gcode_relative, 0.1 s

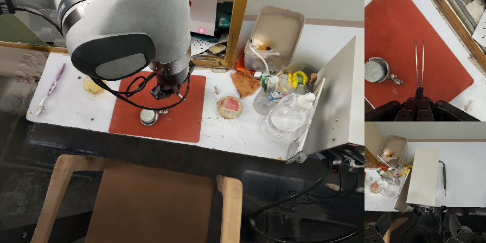R 343 -529 380, 47 0 -88, -2 -100 -2, 89. L 499 -97 77, 4 6 -100, 80 -60 0, 0. Camera 269 -209 594, 27 15 -95, 17 -98 -10

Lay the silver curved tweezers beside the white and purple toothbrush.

T2 G91 G1 X1.4 Y2.3 Z0.2 A-0.1 B0.3 C-0.4 S0.0
